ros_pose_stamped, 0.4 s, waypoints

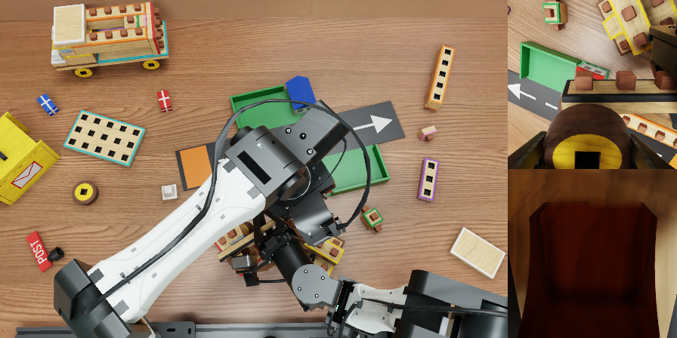R 225 21 139, 87 49 -10, -10 37 92, 27. L 235 -53 222, 12 -32 -94, -43 84 -34, 51. Camera 31 40 899, 34 -1 -94, -2 -100 0
right_pose: {position: {x: 0.2249, y: 0.0208, z: 0.1390}, orientation: {x: 0.247, y: 0.699, z: 0.505, w: 0.441}}
right_gripper: {position: 0.0275}
left_pose: {position: {x: 0.2352, y: -0.0534, z: 0.2221}, orientation: {x: -0.227, y: 0.958, z: -0.175, w: 0.022}}
left_gripper: {position: 0.0507}

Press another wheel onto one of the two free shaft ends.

right_pose: {position: {x: 0.2250, y: 0.0208, z: 0.1389}, orientation: {x: 0.249, y: 0.699, z: 0.504, w: 0.441}}
right_gripper: {position: 0.0000}
left_pose: {position: {x: 0.2406, y: -0.0515, z: 0.2277}, orientation: {x: -0.228, y: 0.955, z: -0.187, w: 0.031}}
left_gripper: {position: 0.0104}
